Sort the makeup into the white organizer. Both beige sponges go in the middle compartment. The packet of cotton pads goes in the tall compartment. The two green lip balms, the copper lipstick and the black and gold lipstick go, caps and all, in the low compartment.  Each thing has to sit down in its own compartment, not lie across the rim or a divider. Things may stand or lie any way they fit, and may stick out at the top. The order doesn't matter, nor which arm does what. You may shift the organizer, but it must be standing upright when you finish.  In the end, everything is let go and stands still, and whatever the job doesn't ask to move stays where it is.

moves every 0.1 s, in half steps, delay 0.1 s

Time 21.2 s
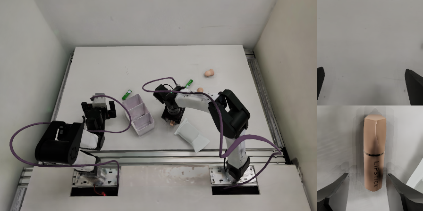C561 R517730355509597523592500461042 L429713373488522597599510510091

R507514487
R507512487498500496488
R505508492498500498488
R502504496500500498491
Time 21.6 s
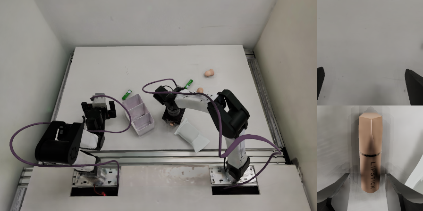C561 R518732354511597522592499461035 L429713373488522597599510510091

hold
hold
hold
R500500502500500500469
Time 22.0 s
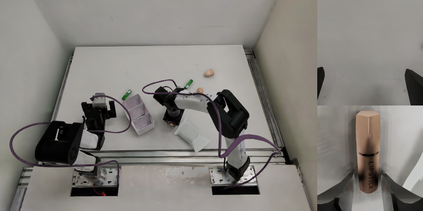C561 R518732354511597522592498461031 L429713373488522597599510510091

R500500502500500500469
R502500500500500500480
R502500500500500500481
R502500500500500500481
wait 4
R502472500496504504490
R500444500493508507490
R494412496483518513490
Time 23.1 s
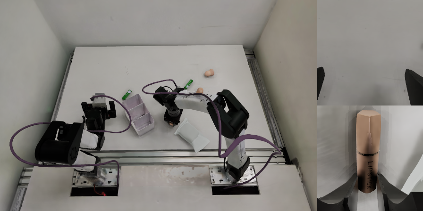C561 R518732353511597522592498461020 L429713373488522597599510510091

R482380495478526522490
R465372491474530530490
R456374477470532530490
R441386461466532531490
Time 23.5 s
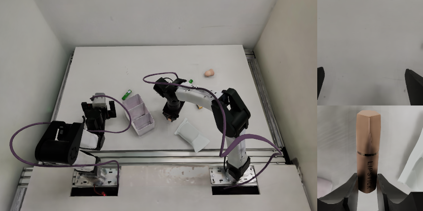C561 R515721355506599514587501451020 L429713373488522597599510510091

R426396454462534531490
R416410451460534531490
R409424445456534528490
R407434441454532526490
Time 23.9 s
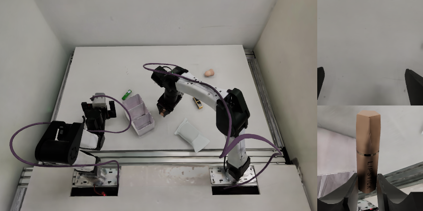C561 R504706354492600503578508438020 L429713373488522597599510510091

R405432441454534528490
R434446451466526521490
R461458463473518514490
R484472473483510507490
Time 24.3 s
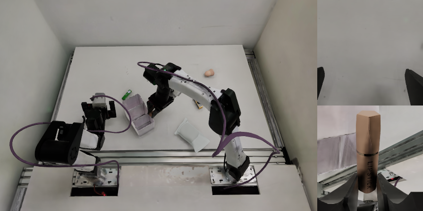C561 R492700349482598491569506427020 L429713373488522597599510510091

R491478483487506507490
R491480487491502507490
R491480487491502507490
R491482491493500507490
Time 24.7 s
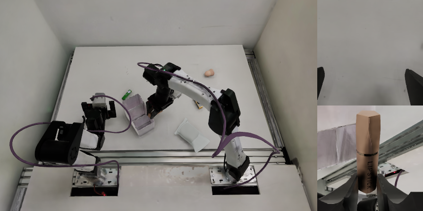C561 R492699347481597487566503425020 L429713373488522597599510510091

R494488494496500504490
R498496496
hold
hold
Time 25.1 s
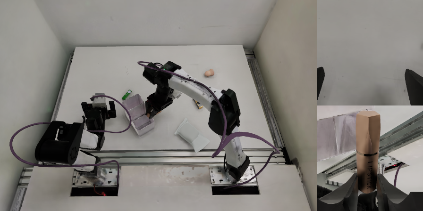C561 R491697346478596485566503425020 L429713373488522597599510510091

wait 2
R475488492492508505490
R449474484485516511490
R447472484485516511490
R450476480487514511490
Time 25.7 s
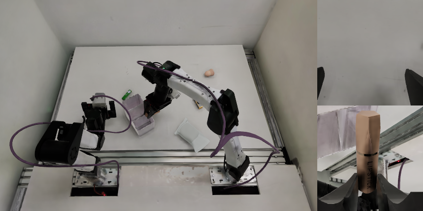C561 R487695346476595483563502422020 L429713373488522597599510510091

R462482481487512509490
R473490486489510507490
R477494492493508507490
R481504493494506504490
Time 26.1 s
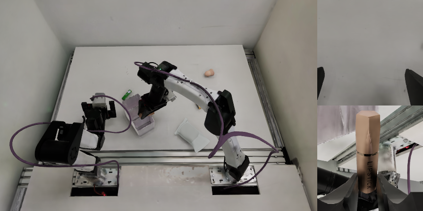C561 R482693344471593479559500419020 L429713373488522597599510510091

R484508495494506506490
R486540495494506506490
R488566497493506507490
R490572499495506508490
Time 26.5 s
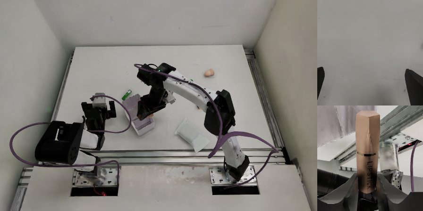C561 R481697342471593476556496417020 L429713373488522597599510510091

R484552505501504512490
R481536510505502516490
R483528513507502513490
R489530515511502509490
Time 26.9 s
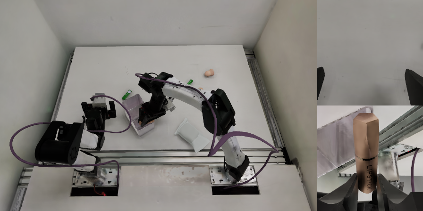C561 R481707341469591472555493417020 L429713373488522597599510510091

R495530514510502505490
R499524512508502503490
R499518512508502503490
R499518512508502501490
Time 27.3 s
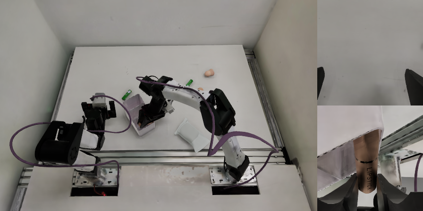C561 R480711341467590473555495416020 L429713373488522597599510510091

R499518510506502502490
R501520510506502502490
R501518510
R503514508
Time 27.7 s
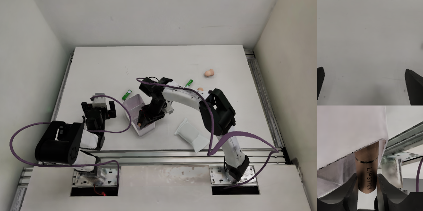C561 R480713341466590474555496416020 L429713373488522597599510510091

R501508510
R503508508
R503508508
R503508508
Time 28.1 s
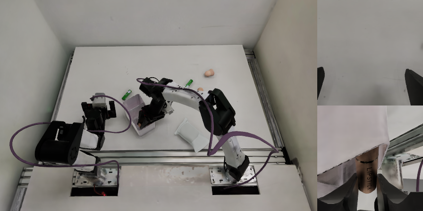C561 R479714341465590474555497416020 L429713373488522597599510510091

R503506508
R502504506
R502502504
hold
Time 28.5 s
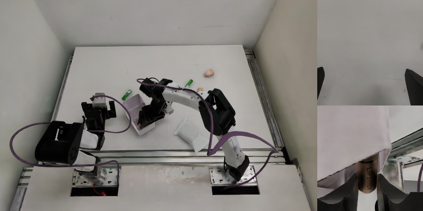C561 R479715342466591475554498416020 L429713373488522597599510510091

hold
hold
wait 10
R500498500500500500514
R500498500500500500508
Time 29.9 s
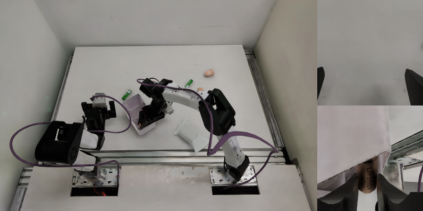C561 R480715342466591476554498416020 L429713373488522597599510510091

R500498500500500500507
hold
hold
hold
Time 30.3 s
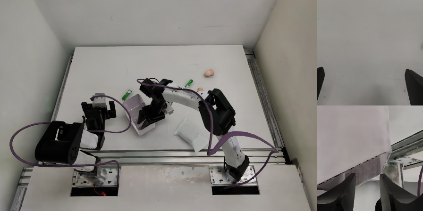C561 R480715342466591476554498416027 L429713373488522597599510510091

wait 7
R498476500 L487484493492496497500
R498452500 L473468486483492493500
R504428506508496495500 L454442476471486490500
R511414507515492489500 L441432469459484485500
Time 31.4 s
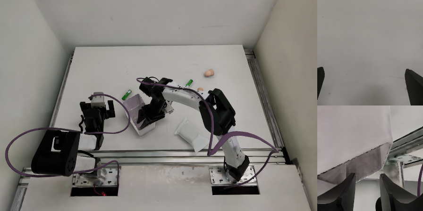C561 R479712343466591476554498416027 L427708372486523596599509513091

R523432508515492485536 L442462454440484483500
R532456503513492483536 L449498440426488480500
R536484495507490483526 L467528438428492482500
R549496506511488481500 L473522434432494479500
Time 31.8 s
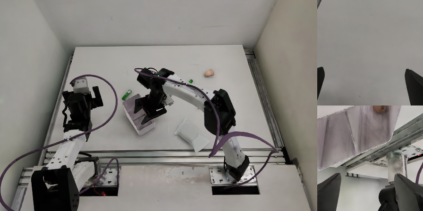C561 R480702346469593482554502416062 L415691372476534591597505523091

R556494522517486483500 L473502436440492479500
R554496528517486485500 L472490446450492482500
R567498541522486480500 L474484454459492483500
R576496550526484478500 L482498455461496483500
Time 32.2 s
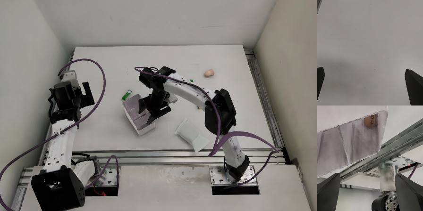C561 R486703347478596485558500418063 L409687366474555579596504529091

R580496552528482478500 L483500457463496485500
R585496555530480476500 L487500467471498488500
R589498557532480475500 L498504474479502492500
R589502553530480474500 L504510480485504493500
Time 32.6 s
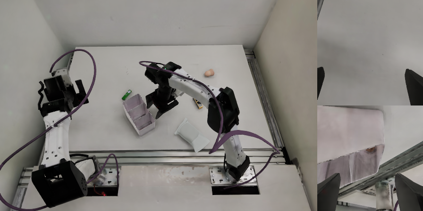C561 R496703355487599495562504421063 L405685362474567570594503533091

R593506553530480472500 L503510486490504495500
R593510555530480470500 L501506492492502497500
R589512553530480470500 L500502496494502498500
R589512559532480469500 L500502496494502498500
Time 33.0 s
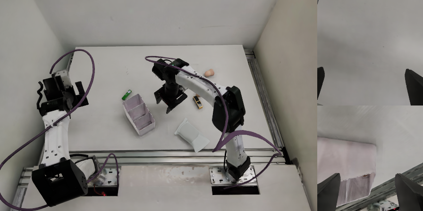C561 R508704362499600506567505426063 L405687360475570567595502532091

R587510563534478469500 L500502498
R583508566532480471500 L500502498494502498500
R586506567534480471500
R586506571534480469500
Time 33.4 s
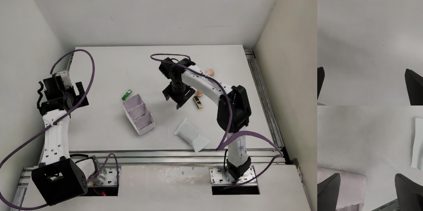C561 R520706369510598518572505431063 L405688360476571566595502532091

R584506568534480469500
R584504572536480469500 L500494498
R586504573536480469500 L500494498
R582500572536480469500 L500500498
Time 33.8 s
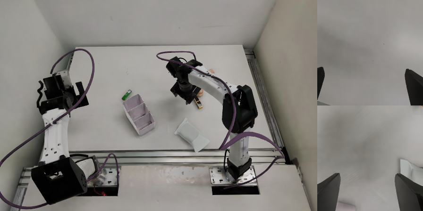C561 R532708376520593530577504437063 L405687360476572565595503532091

R582498576536482469500
R576496574536482471500
R570496569534484473500
R559494561530486476500
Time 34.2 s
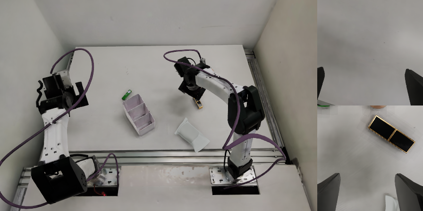C561 R543710384527587542582502442063 L405688360477573564595503532091

R547494556528488478500
R536496549524488480500
R533498541523490482500
R531498536519492484500
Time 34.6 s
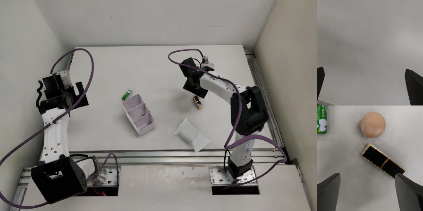C561 R549711389531581550585501447063 L405688360477573565595502531091

R529494534519494486500
R525490532517496489500
R520494526517496489500
R518500523517496489500
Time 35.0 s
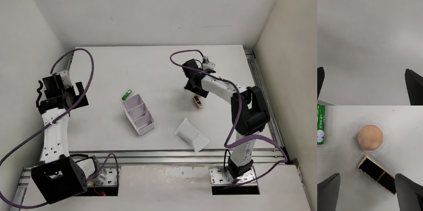C561 R552713391532578555586500450063 L405688360477573565595502531091

R516502519515498489500
R513498517513498489500
R510490519513500491500
R509490517511500491500
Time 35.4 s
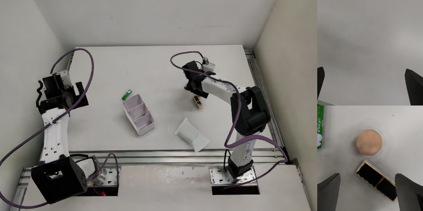C561 R553714392532576557587500451063 L405688360477573565595502531091

R511492513509500491500
R513494511507500491500
R511494509506500494500
R506494506504500496500
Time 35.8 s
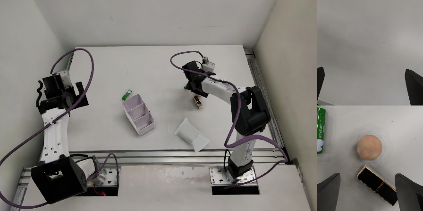C561 R554714393534573559587499451063 L405688360477573565595502531091

R502496504
hold
hold
hold
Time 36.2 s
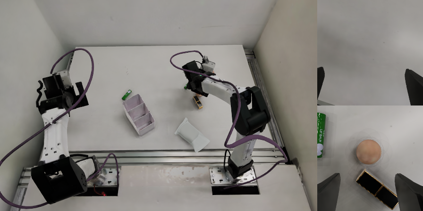C561 R554713394535572560587499451063 L405688360477573565595502531091

hold
R509512513
R516524529
R516524529
R512540527
R502554520
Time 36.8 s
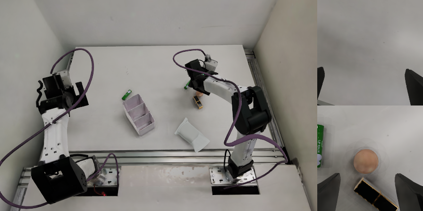C561 R558712397536570561586500449063 L405688360477573565595502531091

R497564518494496500500
R495564510492496501500
R493558507492496503500
R494552506494496502500
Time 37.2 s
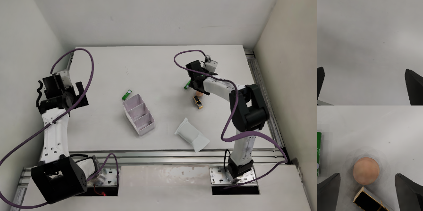C561 R558716399537569562586499450063 L405688360477573565595502531091

R494552504494496502500
R494554502492496503500
R494556502492498503500
R494556500492498503500
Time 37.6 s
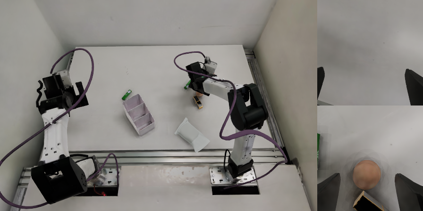C561 R559719400537569563586500450063 L405687360477573565595502531091

R494548500492498503480
R494542498492498503480
R494538498492498503473
R494536498492498503487
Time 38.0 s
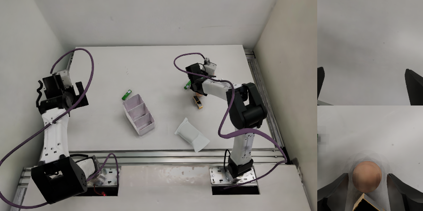C561 R559721400537569563586500450042 L405687360477573565595502531091

R494536498490498503491
R494536496490498503500
R494534496490498503500
R494520498494498504500
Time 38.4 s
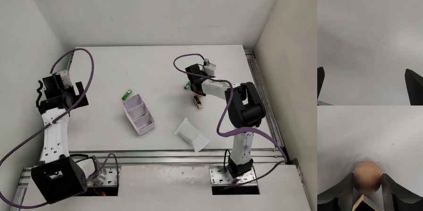C561 R559724400537570561587498450031 L405687360477573565595502531091

R494504502498498504488
R496496504500498504488
R496494502502500502491
R498494502
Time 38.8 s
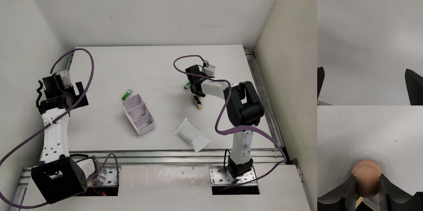C561 R558726400535572560587498451023 L405687360477573565595502531091

R498494502
R498494502
R498494502502500500477
R498494502
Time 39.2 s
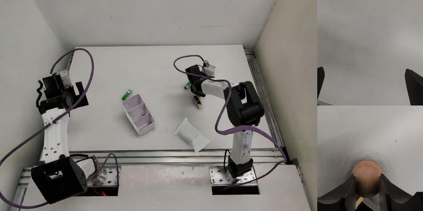C561 R558726400535572560587498451023 L405687360477573565595502531091

R500494502
R500494502
R500494502
R500494502
R500496502
R500496502
R500496502
R500496502
R502496502
R502496502
R502496502
R500496502
R500496502
R500496502
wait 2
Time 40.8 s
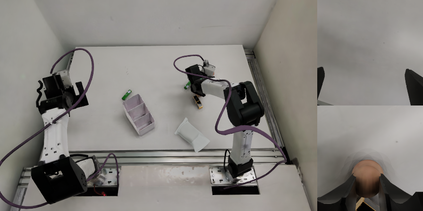C561 R558726400535572560587499451023 L405687360477573565595502531091

hold
R498476498500496500490
R496452496498492500490
R485444491496488500490
R475442484496484500490
R453454470490476499490
R430470453486468499490
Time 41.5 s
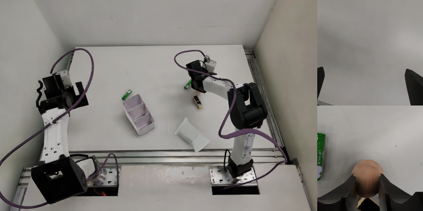C561 R557717401534570563588500452023 L405687360477573565595502531091

R411476445482462497490
R407476441482460499490
R409472441482462499490
R413472443482462499490
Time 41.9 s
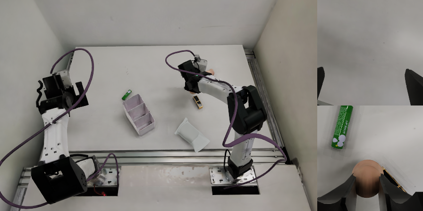C561 R545713396525573564594498466023 L405688360477573565595502531091

R436480453484470499490
R436482451484470499490
R436482447484468499490
R423476442484464499490
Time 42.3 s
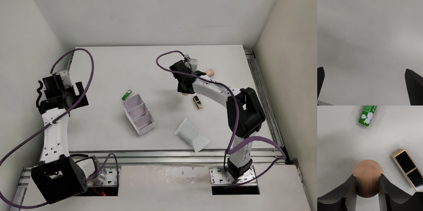C561 R535708391517575564598496479023 L405688360477573565595502531091

R434480449486470499490
R432478449486470499490
R434480449484470499490
R423480444482466497490
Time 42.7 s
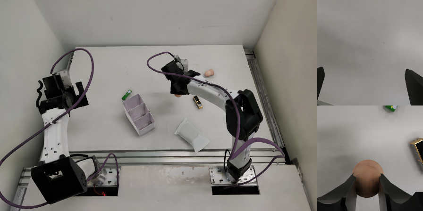C561 R524704386508577563600496492023 L405688360477573565595502531091

R438490449484470497490
R436500447482468495490
R437512445479468492490
R427508442477464492490
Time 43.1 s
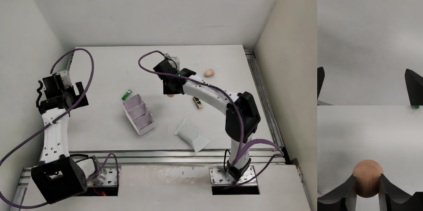C561 R514697381499578563600498504023 L405688360477573565595502531091

R436514449479468492490
R435518445477468490490
R437520443477468490490
R427514440477464490490
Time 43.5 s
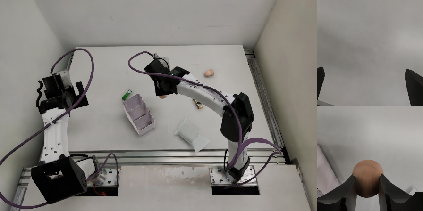C561 R504692377491579560599499517023 L405688360477573565595502531091

R441520444479468490490
R439518443479466490490
R439518443479466488490
R431516443479466488490
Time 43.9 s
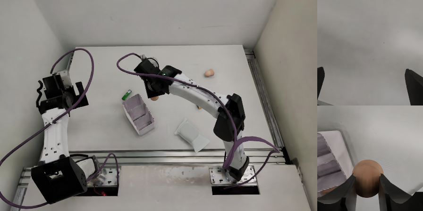C561 R493688371484581556596499530023 L405688360477573565595502531091

R441520444479468490490
R452530446479470488490
R466538451479474486490
R464536457481476487490
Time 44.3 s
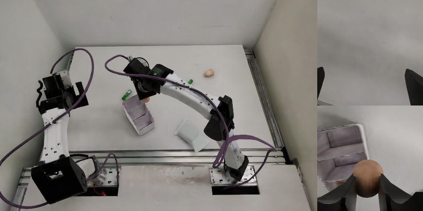C561 R484685367477583551591500541023 L405688360477573565595502531091

R467538459483478487490
R473540458483480489490
R479544464485482489490
R485548467485484489490
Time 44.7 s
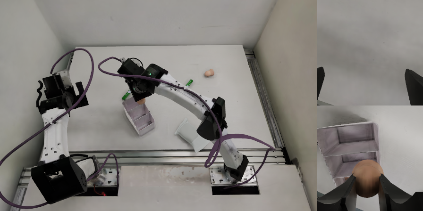C561 R479685364475584548588500547023 L405688360477573565595502531091

R488546473487486491490
R486548477487486493490
R488552477487486493490
R488556479487486493490
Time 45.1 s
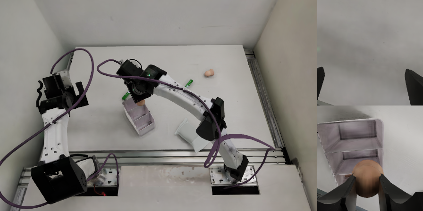C561 R478686363475585546587499549023 L405688360477573565595502531091

R488552479487486493490
R488540481490488497490
R487532483492490497490
R489532485492490497490
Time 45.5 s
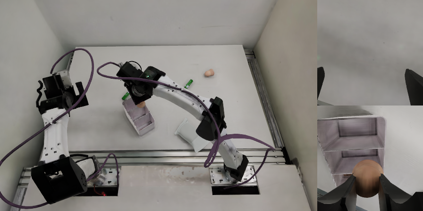C561 R478689362475587544586499551023 L405688360477573565595502531091

R489528485492492497490
R489528485492492497490
R491528485492492497490
R491526489494494496490
